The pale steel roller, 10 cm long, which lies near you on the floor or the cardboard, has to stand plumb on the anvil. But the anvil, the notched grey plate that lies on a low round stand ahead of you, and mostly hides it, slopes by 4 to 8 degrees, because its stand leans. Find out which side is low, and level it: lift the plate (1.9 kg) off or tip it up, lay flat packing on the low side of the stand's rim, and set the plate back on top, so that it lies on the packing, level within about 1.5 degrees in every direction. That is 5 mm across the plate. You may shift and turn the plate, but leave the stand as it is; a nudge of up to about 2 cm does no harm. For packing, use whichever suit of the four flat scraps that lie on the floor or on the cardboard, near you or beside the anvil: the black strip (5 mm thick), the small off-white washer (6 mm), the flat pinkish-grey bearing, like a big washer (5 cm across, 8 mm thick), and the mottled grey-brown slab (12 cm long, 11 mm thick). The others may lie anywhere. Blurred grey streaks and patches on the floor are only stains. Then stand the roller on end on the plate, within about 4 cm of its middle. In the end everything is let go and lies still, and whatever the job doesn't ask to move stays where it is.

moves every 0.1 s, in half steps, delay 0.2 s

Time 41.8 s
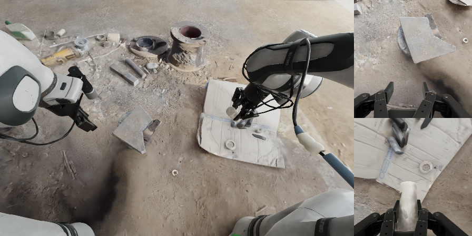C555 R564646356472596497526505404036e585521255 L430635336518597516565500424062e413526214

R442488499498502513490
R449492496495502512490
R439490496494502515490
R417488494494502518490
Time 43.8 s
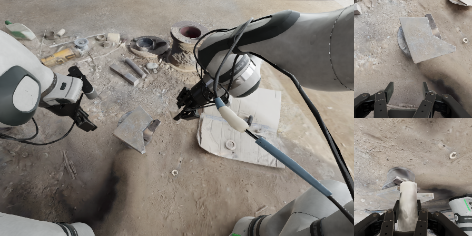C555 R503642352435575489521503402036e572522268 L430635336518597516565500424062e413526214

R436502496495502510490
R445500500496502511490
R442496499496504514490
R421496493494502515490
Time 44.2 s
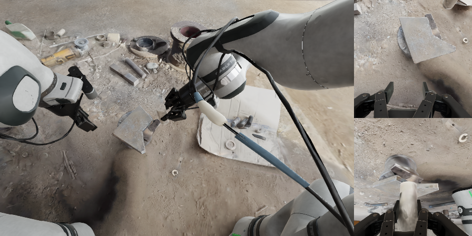C555 R491642352430570487520502402036e567523271 L430635336518597516565500424062e413526214

R438502495495502510490
R445502500496502511490
R442498499494504515490
R421500493494502518490
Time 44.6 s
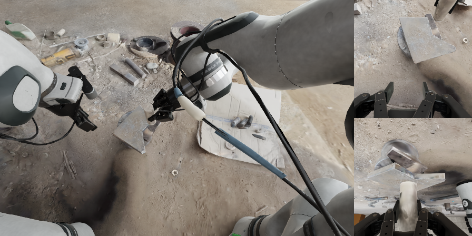C555 R478642351425564486519502402036e562524274 L430635336518597516565500424062e413526214

R445504497496502511490
R466512500497502505490
R476514502
R467524499
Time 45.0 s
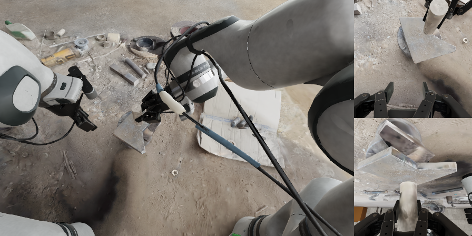C555 R468643350420559486518501402036e556527277 L430635336518597516565500424062e413526214

R469534497
R486528499
R496516501
R497508500
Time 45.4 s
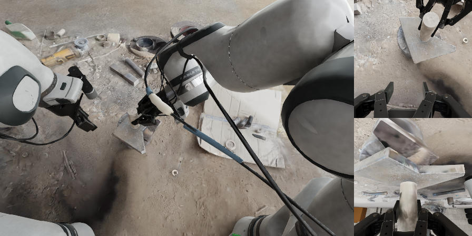C555 R463649350420558485519501402036e552529280 L430635336518597516565500424062e413526214

R497508500
R496508498
R496504498
R496502498
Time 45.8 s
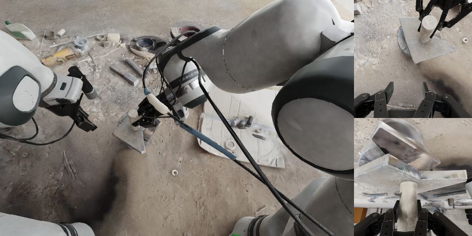C555 R463651350420558485519501402036e551529281 L430635336518597516565500424062e413526214

R497504500
R497504500
R497506500
R496506498498502501529
R496506498498502501529
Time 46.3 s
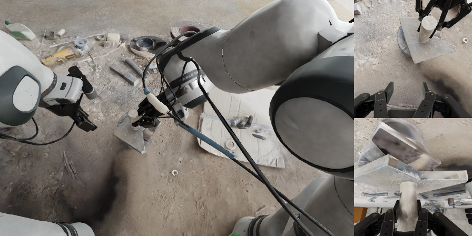C555 R463651350420558485519501402036e551530281 L430635336518597516565500424062e413526214

R499506498498502501529
R503512495497502500522
R503512495497502500513
R499504498500500500505
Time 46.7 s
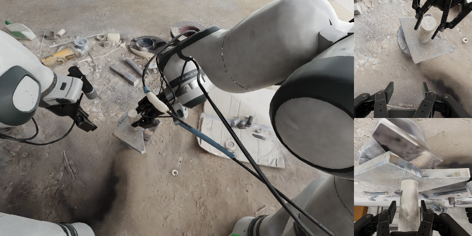C555 R463651350419557486518500402061e551530281 L430635336518597516565500424062e413526214

hold
hold
R502504499
hold
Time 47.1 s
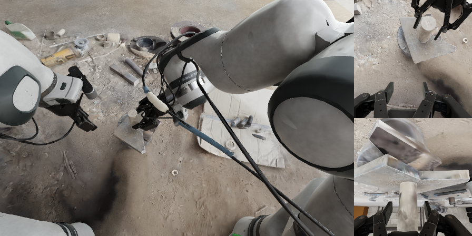C555 R463651350419557486518501402065e550530282 L430635336518597516565500424062e413526214

hold
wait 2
R513488502
R522478505
R548454507
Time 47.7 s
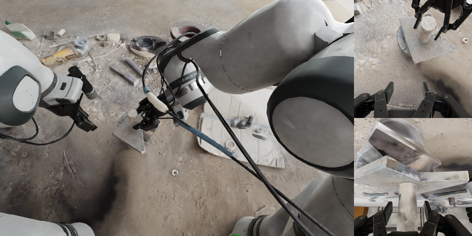C555 R463651350419557486518500402065e552529281 L430635336518597516565500424062e413526214

R565438505
R572434507
R563440507
R541464502
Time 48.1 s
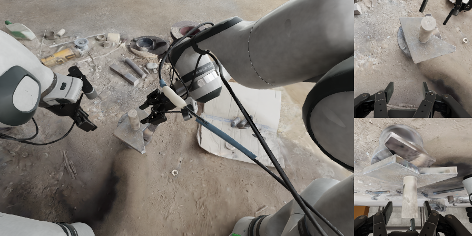C555 R475640352419557487517501401065e559526277 L430635336518597516565500424062e413526214

R524478501
R509492498
R503498497
hold
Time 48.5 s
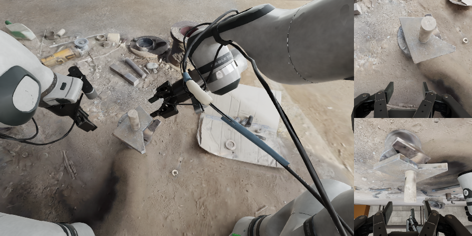C555 R481634353419557486517501402065e565523273 L430635336518597516565500424062e413526214

hold
hold
hold
hold
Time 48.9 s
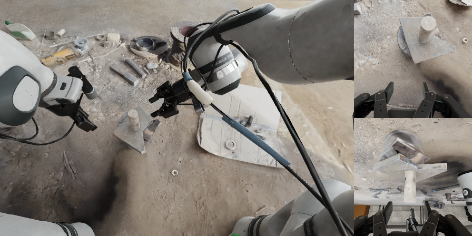C555 R481634353419557486518500402065e566523273 L430635336518597516565500424062e413526214

hold
hold
hold
hold
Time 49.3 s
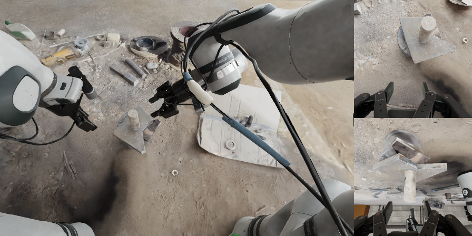C555 R481634353419557486518500402065e566523273 L430635336518597516565500424062e413526214

hold
hold
hold
hold
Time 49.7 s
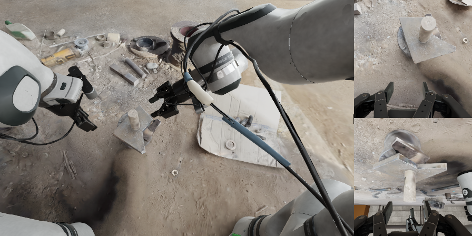C555 R481634353419557486518500402065e566523273 L430635336518597516565500424062e413526214

done
